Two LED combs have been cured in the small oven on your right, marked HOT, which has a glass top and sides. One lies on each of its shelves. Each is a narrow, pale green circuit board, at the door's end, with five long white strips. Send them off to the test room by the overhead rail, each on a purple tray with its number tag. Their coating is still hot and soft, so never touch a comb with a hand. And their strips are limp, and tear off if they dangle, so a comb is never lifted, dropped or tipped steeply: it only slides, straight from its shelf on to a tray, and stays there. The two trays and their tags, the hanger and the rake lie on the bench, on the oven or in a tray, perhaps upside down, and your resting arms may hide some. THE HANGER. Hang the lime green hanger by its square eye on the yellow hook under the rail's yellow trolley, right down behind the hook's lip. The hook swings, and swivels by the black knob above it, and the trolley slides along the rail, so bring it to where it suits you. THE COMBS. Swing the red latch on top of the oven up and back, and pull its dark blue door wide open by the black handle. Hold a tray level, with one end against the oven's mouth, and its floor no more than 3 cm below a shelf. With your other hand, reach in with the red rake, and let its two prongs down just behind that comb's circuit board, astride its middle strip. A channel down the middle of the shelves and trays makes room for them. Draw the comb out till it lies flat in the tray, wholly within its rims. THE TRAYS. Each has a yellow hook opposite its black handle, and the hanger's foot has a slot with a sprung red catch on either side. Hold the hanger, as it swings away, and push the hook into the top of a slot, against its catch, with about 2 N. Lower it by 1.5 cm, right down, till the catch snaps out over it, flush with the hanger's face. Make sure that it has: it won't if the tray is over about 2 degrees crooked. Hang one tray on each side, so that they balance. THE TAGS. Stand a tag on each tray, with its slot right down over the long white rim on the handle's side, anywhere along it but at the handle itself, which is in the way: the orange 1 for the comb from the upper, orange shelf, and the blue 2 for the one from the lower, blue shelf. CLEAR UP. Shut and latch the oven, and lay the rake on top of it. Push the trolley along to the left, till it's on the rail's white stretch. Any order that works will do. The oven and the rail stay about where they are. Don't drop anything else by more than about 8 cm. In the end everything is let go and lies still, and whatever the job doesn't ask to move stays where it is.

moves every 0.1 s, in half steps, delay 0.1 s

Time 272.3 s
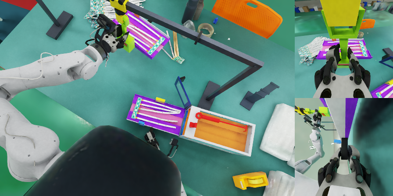C576 R498731263463500593502600500019e543689140 L479668368560521577578502438020e368637290

R466468517 L555498467498500497490e530544516
R466458529 L550498474502492499490e540554521
R470454527 L552498471499496496490
R476454530e476512506 L552498471499496496490
R478452536e473514510 L550498474501492497490
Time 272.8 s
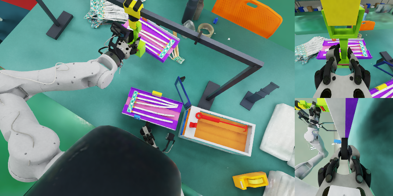C576 R493723269462501593502600500019e540692142 L490668362556520581582501443020e378648296

R480446535 L555498471501496497490
R481448536 L555498471501496497490
R480446542501500502490 L555498471501492497490
R477448539 L554498469499496498490e566604476
R476448537502502503490e461518521 L549500473497492495490e574610464
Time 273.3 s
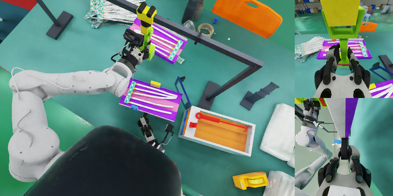C576 R490710280463500593501600500019e535695146 L502667355551519584585502448019e391661298

R477448541501506502490e451520524 L550500477499490496490
R480450539502506503490 L549500476499492496490
R479450540502506503490 L536500481499494496490e556546476
R477452541501506502490 L525500486
R476450537502506503490 L520500490499496498490
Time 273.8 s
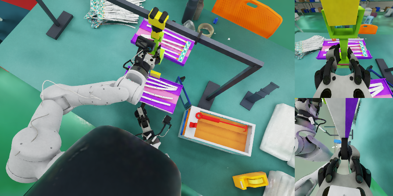C576 R488700291470500595501600500019e527699153 L511668351545517587589500454020e406677291

R483468521 L511498495e527526480
R484476515501502502490 L508498497
R485478517e469504515
R483476518501502502490e468504516 Le510522475
R487480516 Le514530467
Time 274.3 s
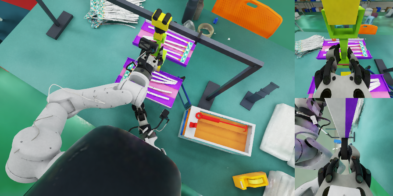C576 R486693297474499597500600501019e522701159 L513668350544517588589501455019e410681288

R485486510501502502490
R486488507
R484492505 Le516528466
R487492506498500501490 Le519534456
R487492506
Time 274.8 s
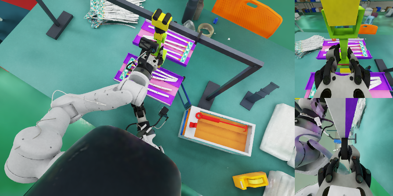C576 R485690299476499597500600501019e519702161 L513668350544518588589500455019e412686282

R487490506
R488492503 Le520526461
R487498499 Le520526461
R488500496
R489500498
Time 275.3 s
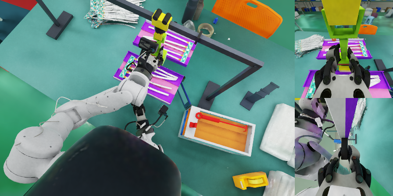C576 R485689300477499597500600501019e518702163 L513668350544518588589499455019e415689277

R489502498
R491500497
R493502497
R493500497
R496500498
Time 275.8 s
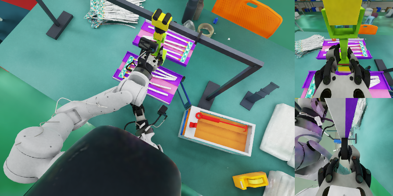C576 R484689300476499597500600501019e518702163 L513668350544518588589500455019e415690277

hold
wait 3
R502496503
R505492508497498502490
R508490512
R512490514
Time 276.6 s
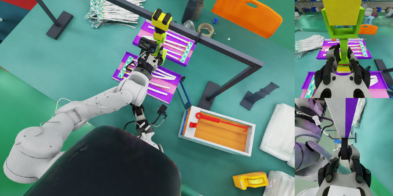C576 R484688301475500597499600499019e518702164 L513668350544518588589500455019e415690276

R505496508
R505500508
R505500511
R505500511
R507500510
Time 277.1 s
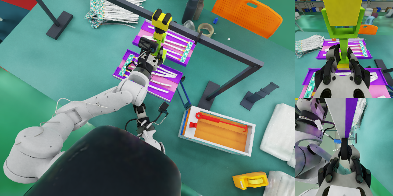C576 R485688303475500597499600500019e518703166 L513667350544518588590500455019e415690276

R508500512
R507500510
R504500507
R504500502
R504500502
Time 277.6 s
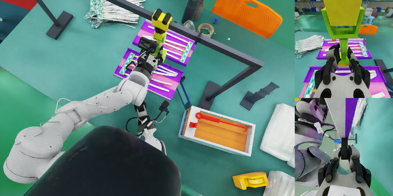C576 R486688305474500597498600500019e518703167 L513667350544518588590500455019e415690276

R504500502
R504500502
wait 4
R501504502
R501510502
R501514502502502499490
R501516502
R500518500
R499516498496500501490
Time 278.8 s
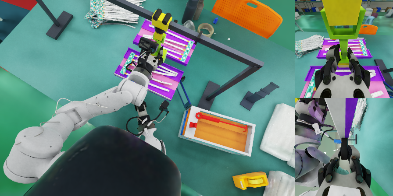C576 R486690305475499597499600501019e518703167 L513667350544518588589500455020e415690276

R498516497
R498516497495500503490
R498512497
R498508497
R496506498
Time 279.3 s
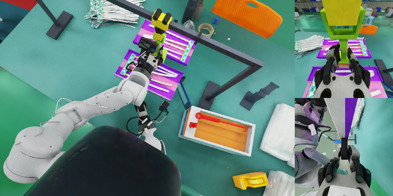C576 R486691305475501597498600499019e517703167 L513667350544518588589500455020e415690276

R496506498
R496506498
R496506498
R496504498
R496504498
R496502498
hold
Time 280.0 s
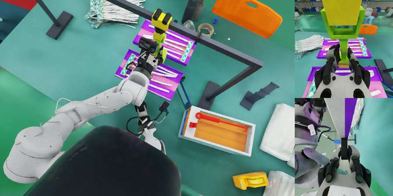C576 R486692305476501597497600498019e517703167 L513668350544518588589500455019e415690276

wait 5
R500500500500498500531
R500500500500500500531
R504498502502502499526
R504494502502500499507
R501496502
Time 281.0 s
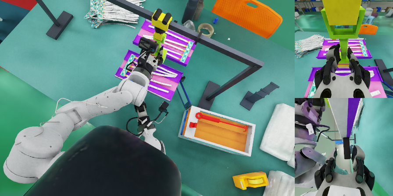C576 R486693305475502597497600498049e518703166 L513668350544518588589500455019e415690276

R501496502
hold
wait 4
R520500475
R539502453499498496500
R547508441498498494500
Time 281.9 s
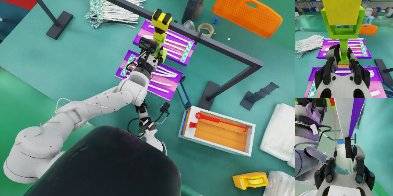C576 R489692301474501597498600498049e520702164 L513668350544518588589500455019e415690276

R529506460 Le514514474
R526508485496494486460e523496487 L474500515e496516469
R533506500495486477460e540500510 L445502529
R539500505496490479463 L443500533
R535502510495490477483 L441504534
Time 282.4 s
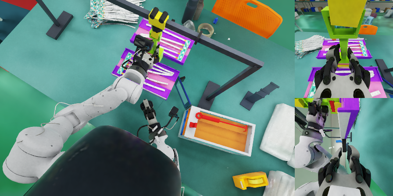C576 R498693296469508595511599495003e529701160 L506667354544517588589499455020e412691273

R532502513495486474500 L438504533
R533500514497490478500 L440506532
R533502514496490476500 L440506532
R533506514494486473500 L436506534
R533502514496490476500 L440506532
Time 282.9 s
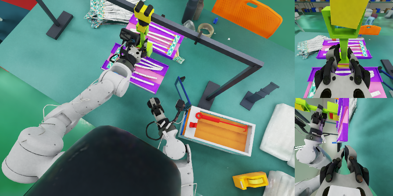C576 R505694299461520590532595493000e541700166 L493667361545517588589499454020e402690271

R534504516496490476500 L440506532e473498484
R533506514494486473500 L436506534e472498483
R533504514496490476500 L438506533
R533504514496490476500e535486532 L436508534498498504490
R533508514492486474500e538482537 L435508535
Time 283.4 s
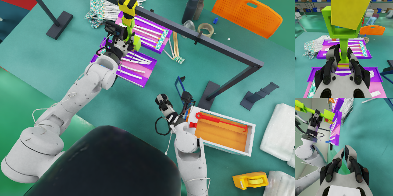C576 R512695302457532585551586494000e553696174 L480666368546517587589499454019e394689269

R533502514495490477500 L436508534
R534502516496490476500 L436508534
R533508514492486474500 L435508533
R533504514495490477500 L438508533
R533502514496490476500 L436508534
